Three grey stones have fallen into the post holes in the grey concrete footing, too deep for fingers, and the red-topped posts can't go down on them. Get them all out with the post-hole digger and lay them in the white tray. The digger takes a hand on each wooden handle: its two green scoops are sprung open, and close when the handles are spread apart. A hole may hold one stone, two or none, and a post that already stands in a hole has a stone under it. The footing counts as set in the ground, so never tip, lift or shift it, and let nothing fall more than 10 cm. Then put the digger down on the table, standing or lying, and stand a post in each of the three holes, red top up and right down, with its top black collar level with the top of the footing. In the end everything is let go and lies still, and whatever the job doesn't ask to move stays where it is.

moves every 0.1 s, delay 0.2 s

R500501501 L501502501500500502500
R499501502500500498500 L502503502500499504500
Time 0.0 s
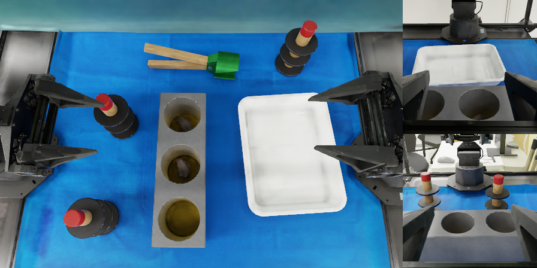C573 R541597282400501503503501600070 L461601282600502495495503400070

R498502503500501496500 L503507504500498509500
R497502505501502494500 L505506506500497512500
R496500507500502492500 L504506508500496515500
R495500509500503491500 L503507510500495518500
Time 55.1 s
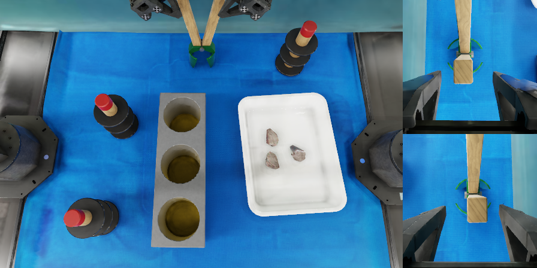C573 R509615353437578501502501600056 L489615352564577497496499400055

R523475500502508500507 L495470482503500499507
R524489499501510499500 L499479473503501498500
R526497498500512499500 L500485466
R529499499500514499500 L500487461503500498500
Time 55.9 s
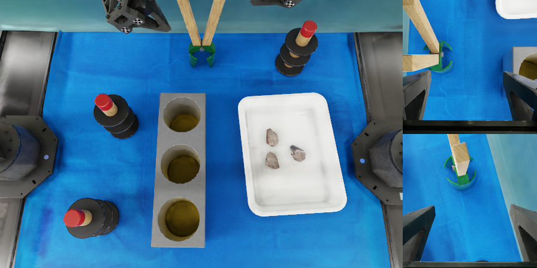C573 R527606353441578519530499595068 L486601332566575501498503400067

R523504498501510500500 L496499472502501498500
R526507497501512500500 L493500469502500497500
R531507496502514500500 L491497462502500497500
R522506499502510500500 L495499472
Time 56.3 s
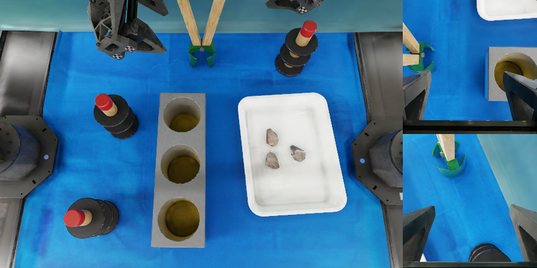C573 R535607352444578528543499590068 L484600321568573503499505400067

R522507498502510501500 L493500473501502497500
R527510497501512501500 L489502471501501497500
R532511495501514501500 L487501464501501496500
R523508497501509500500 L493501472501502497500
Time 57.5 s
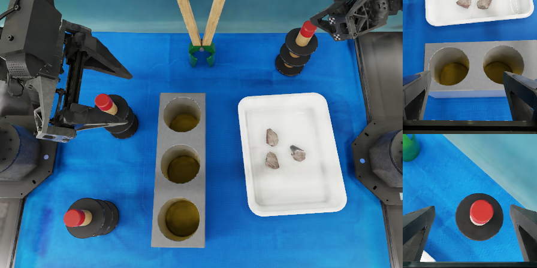C573 R560614346453572552574500567068 L471597289580560498494505400067

R507518501500503500500 L490508482499503497500
R503517502 L491509487499502497500
R502517503500502499500 L492509487500503498500
R501515503 L494508488500503498500
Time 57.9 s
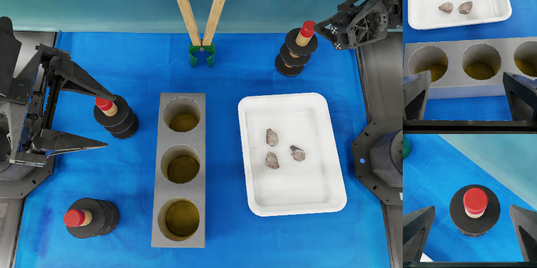C573 R562619346454570555577501564068 L466597281584554493491503400067

R501515502 L496508491
R501514502 L497508492500502499500
R500513502 L498507493
R500513502 L499508494500502500500
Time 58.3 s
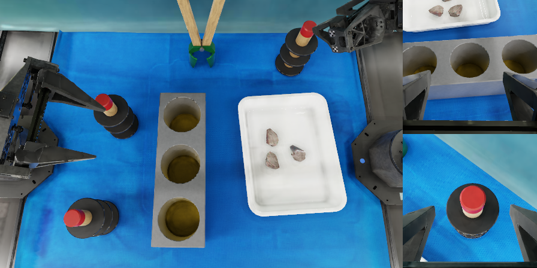C573 R563621346454569556578501562068 L463598277586551490488502401067

R499514502 L499508494
R500514502 L499509495500501500500
R500511502 L501507496
R500509501 L503507498
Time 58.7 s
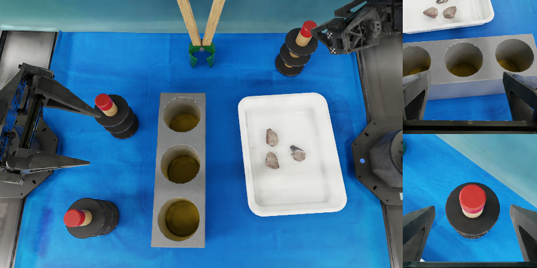C573 R563623347454569556578501562068 L461598275587549488487500401067

R500509501 L504507500
R500509501 L504507500
R500509501 L504508500502501503500
R501506501 L504507500
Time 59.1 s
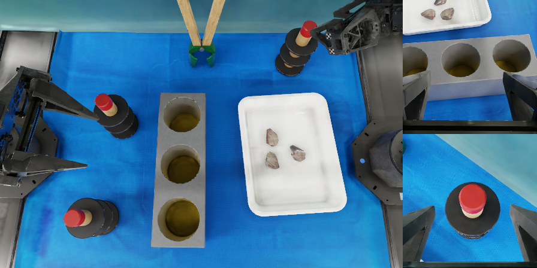C573 R563624347455569556578501562068 L461598275587548488486500401067

R501503501 L503507500
R500502500 L502504500
hold
hold
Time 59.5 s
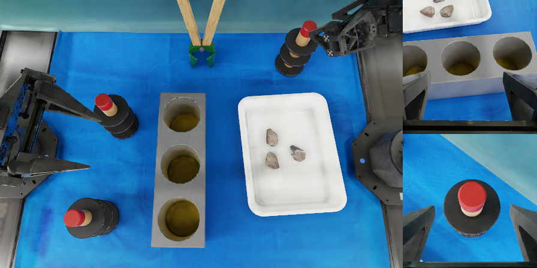C573 R563625347455570555578500562068 L461600275586550488485501401067

hold
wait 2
R498505502
R497510504
R493521508500500500495
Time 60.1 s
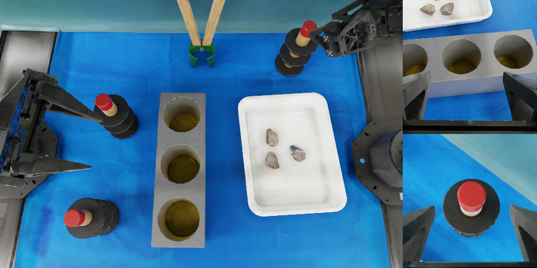C573 R563626347456570555578500562068 L461600275586550488485501401067

R491529512500500500495
R489530512500500500486
R490526511501500500489
R492518508501500500488 L500498500
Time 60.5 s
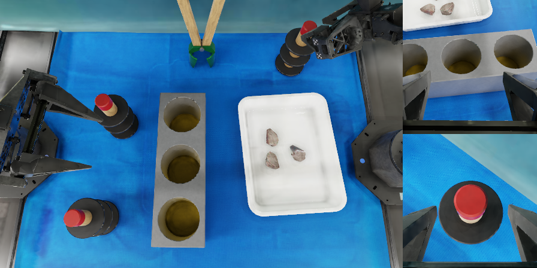C573 R560635351456571555579500562060 L461600275586550488485502401067

R494511504500499500493
R496505501500499501460
R497501499500499501460
R499499499500500500465
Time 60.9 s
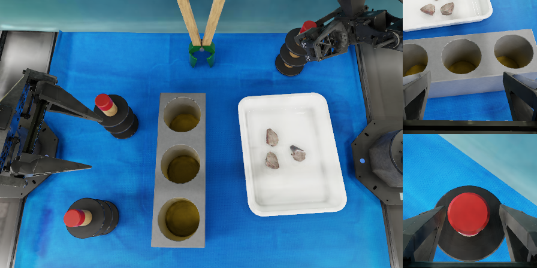C573 R558640353456571556579500562042 L461600275586550488485502401067

R500500499500500500472
R499499500500500500472
R499499499500499500472
R499496499
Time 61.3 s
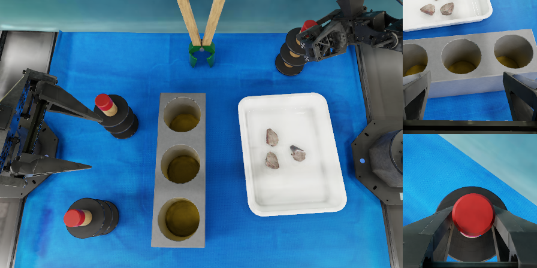C573 R558640353456570556579500562029 L461600275586550488485502401067

R499492499
R496480497500499500490
R492468496501498501490
R485450495503495502490
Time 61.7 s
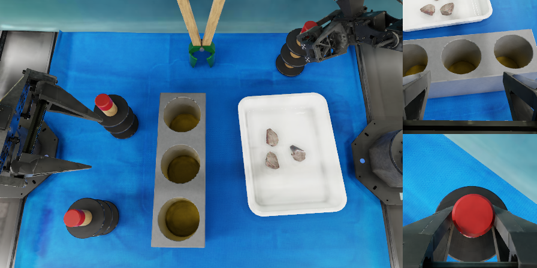C573 R559640352457572554578501562029 L461600275586550488485502401067

R480438493503493502490
R476430490503493503490
R475428488503492503490
R470434484503491503490
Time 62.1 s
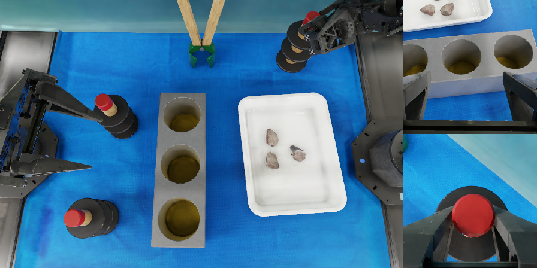C573 R555627350454573551575500566029 L461600275586550488485502401067

R467441481503490503490
R464455478503489502490
R464467477502489502490
R467477479502491502490
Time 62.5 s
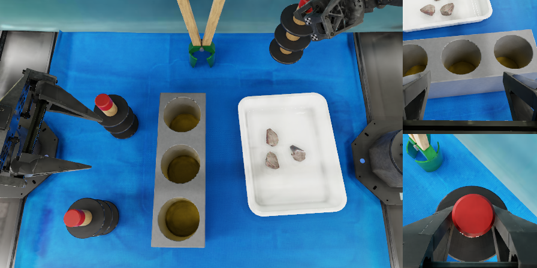C573 R543608343448572546566500575029 L461600275586550488485502401067

R466483479502491502490
R464486478502491502490
R462488477502490502490
R472489483501493503490
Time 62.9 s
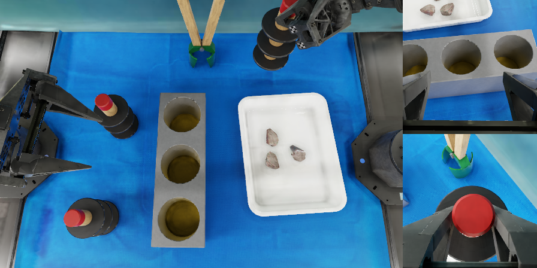C573 R532605335443572540557500582029 L461600275586550488485502401067

R473488484501493503490
R469487482502493503490
R462487477502491503490
R471488482502493503490
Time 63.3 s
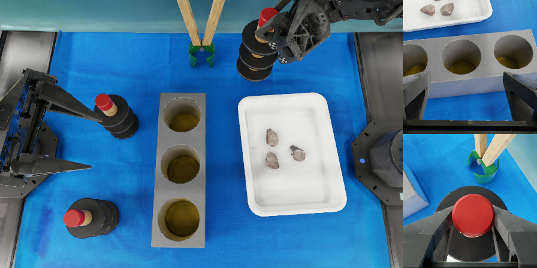C573 R523605329440573534550500587029 L461600275586550488485502401067

R471487483501493504490
R469486482501492504490
R463486477501490504490
R472486481502492504490
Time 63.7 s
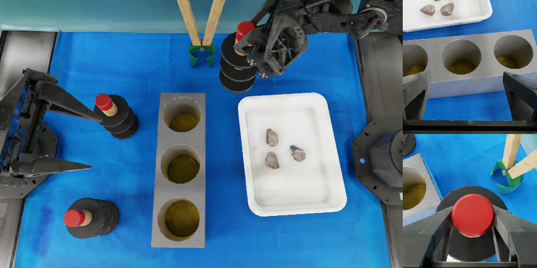C573 R513605322438573529542500591029 L461600275586550488485502401067

R472487481502493504490
R468486480502492504490
R463486476501490504490
R473485482501493504490
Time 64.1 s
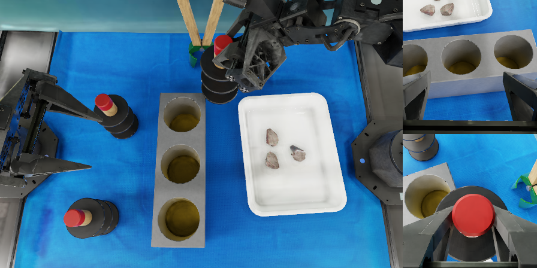C573 R504606316435573523534500594029 L461600275586550488485502401067

R477487484501494504490
R477489486501494503490
R477490485501494503490
R480488486501495504490
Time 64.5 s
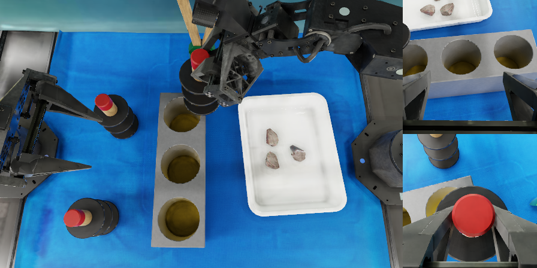C573 R495606310434573518526500597029 L461600275586550488485502401067

R487486491501497504490
R489486493501497504490
R489487494501497505490
R489488494501497505490
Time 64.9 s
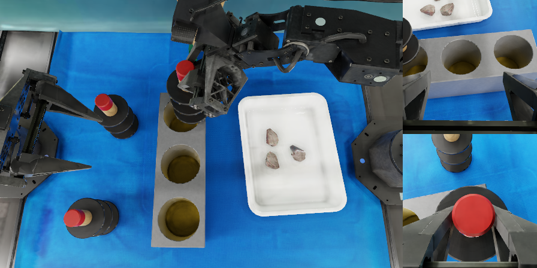C573 R490608306433573514521500598029 L461600275586550488485502401067

R489487493501498504490
R490486494501498504490
R492486495501498504490
R494487496501499504490
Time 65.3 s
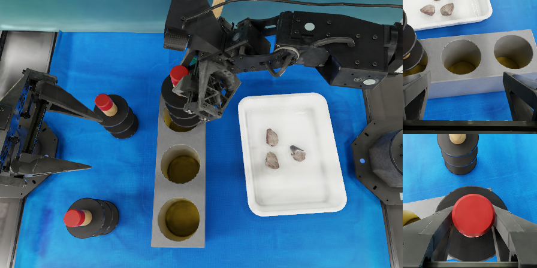C573 R487610304433573513519501598029 L461600275586550488485502401067

R494487497501499505490
R494486497501499505490
R496485498501499504490
R497485498501499504490
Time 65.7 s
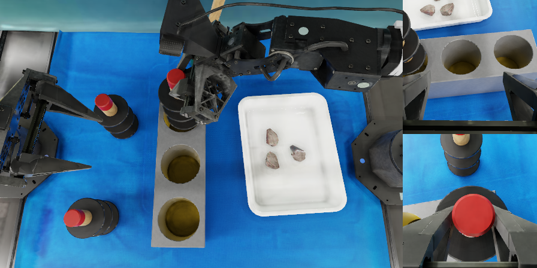C573 R486610304432573512518501598029 L461600275586550488485502401067

R498485498501499504490
R497485498501499504490
R498485498501499504490
R498487498501500503490
R498487499501500503490
R500490499
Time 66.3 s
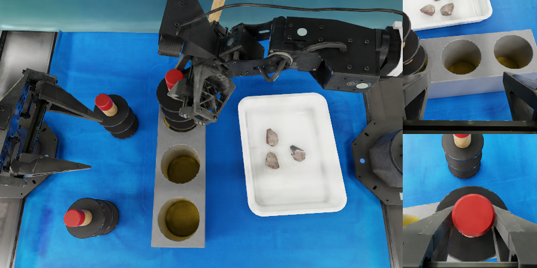C573 R485610303432572512518500598029 L461600275586550488485502401067

R501492500
R501495501
R501497501
hold
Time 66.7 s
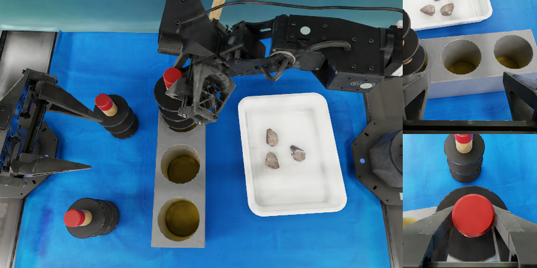C573 R485608303430571512517500599029 L461600275586550488485502401067

hold
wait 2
R500503500
R501506502
R502508501
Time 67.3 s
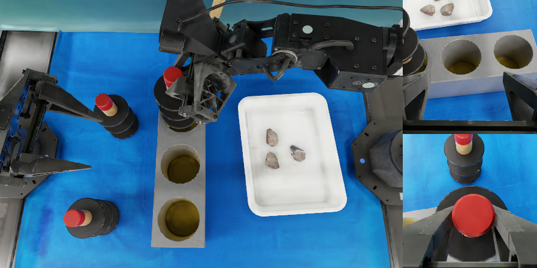C573 R485607303430570512517500598029 L461600275586550488485502401067

R503511502
R504515502
R504514501
R504511502
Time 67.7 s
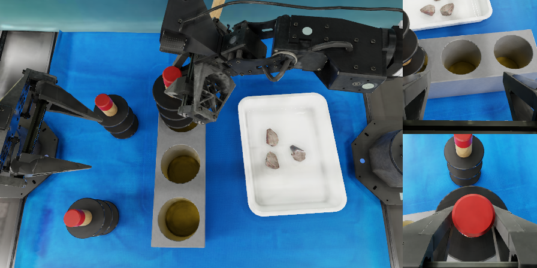C573 R485608303429569513518500598029 L461600275586550488485502401067

R504509502
R504508502
R503507501
R503507501
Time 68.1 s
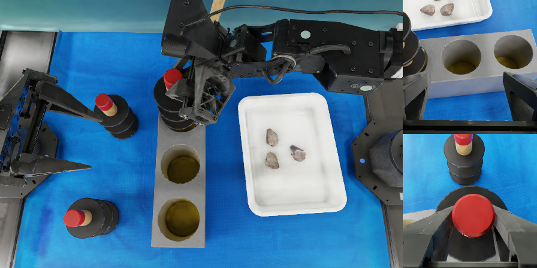C573 R485609303429569512518500598029 L461600275586550488485502401067

R502506501
R502505501
R501503501
hold
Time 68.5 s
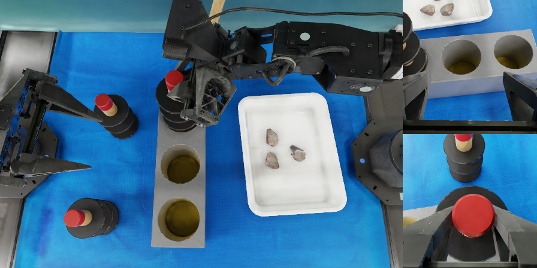C573 R486610303430570512517500598029 L461600275586550488485502401067

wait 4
R500502501
R500504501
R500509500
R500514500
R500523500500500499490
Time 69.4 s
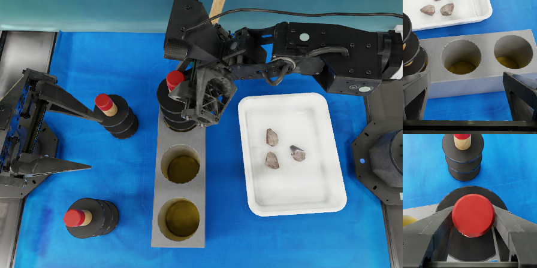C573 R486612303430570513518500598029 L461600275586550488485502401067

R499529499
R499537500
R499542500
R499533499
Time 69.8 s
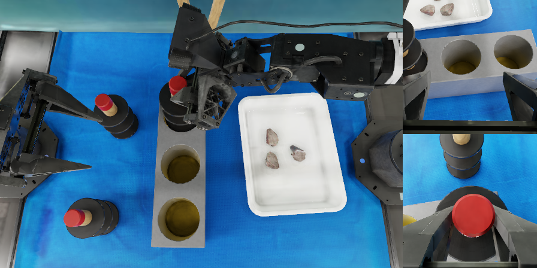C573 R486617303429570513518500598029 L461600275586550488485502401067

R499529499
R499527499
R499528499
R499523499
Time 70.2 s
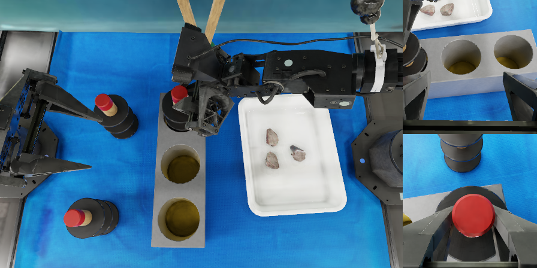C573 R486627303429569513518500598029 L461600275586550488485502401067

R500520499
R500519499
R500518499
R499517499
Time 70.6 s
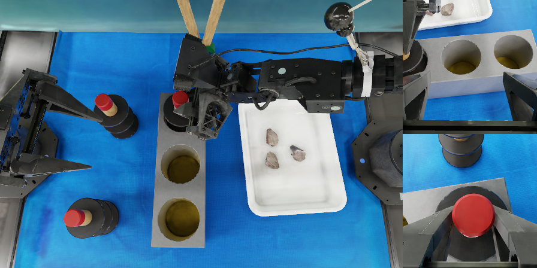C573 R486631303429569513518500598029 L461600275586550488485502401067

R500517499
R500516499
R500514499
R500513499
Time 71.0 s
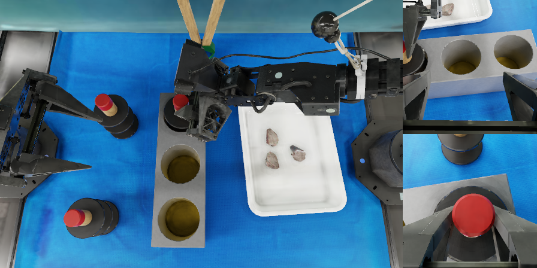C573 R486635303429569513518500598029 L461600275586550488485502401067

R500510499
R500508499
R500508499
R500508499
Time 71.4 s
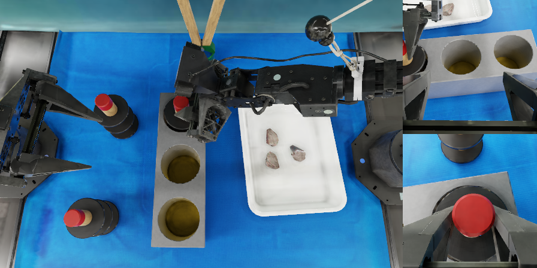C573 R486636303429570513518500598029 L461600275586550488485502401067

R500508499
R500506499
R501504499
R500503499
R501504499
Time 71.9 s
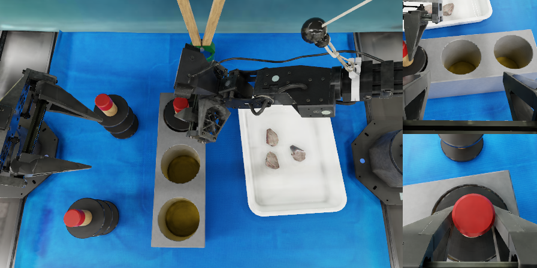C573 R486637303430570513517500598029 L461600275586550488485502401067

R501502499
hold
hold
hold
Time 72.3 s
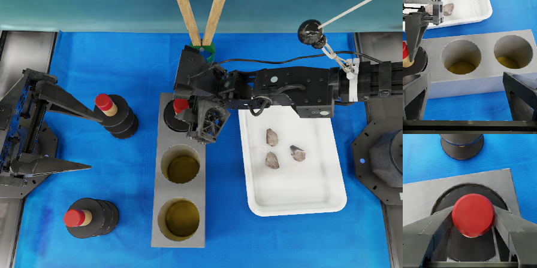C573 R486638303430570512517500598029 L461600275586550488485502401067

hold
R500500500500500500520
R500500500500500500520
R500500500500500500517
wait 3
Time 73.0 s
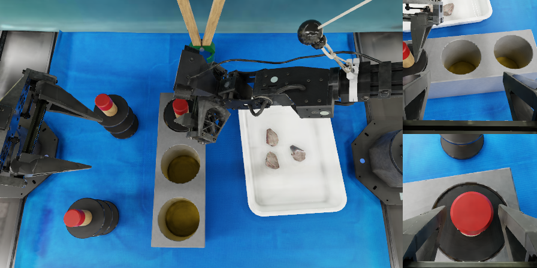C573 R486638303430571512517500598047 L461600275586550488485502401067

hold
R501494500 L499502503500499500500
R503489500 L498503507500497501500
R507475499500500500513 L495507515500494503500
R509459498501500501513 L491511521500492504500
R506465499501500502507 L492510517500493503500
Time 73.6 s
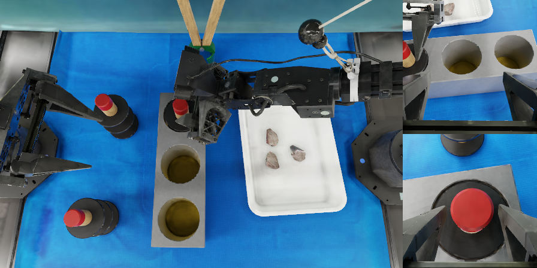C573 R488637303432572512517500598052 L461600276585551490487502401067

R507463496501500504509 L490513518499493504500
R511460493501499505509 L488515521499492505500
R514455490501498505505 L487518525500490506500
R519460484501497505500 L485518525500489507500
